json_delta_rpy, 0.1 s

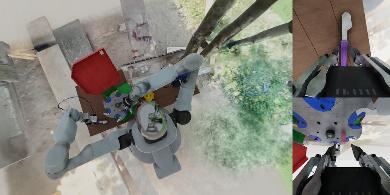R 219 177 595, -13 70 -71, -98 -18 -1, 48. L 210 440 450, -24 -16 -96, -92 34 17, 30. Camera 51 23 1626, 17 -7 -98, -37 -93 0

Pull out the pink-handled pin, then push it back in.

{"right": {"position": {"x": -0.6, "y": 3.6, "z": -6.6}, "rotation": {"roll": 0.3, "pitch": -0.2, "yaw": 0.1}, "grip": 0.42}, "left": {"grip": 0.39}}
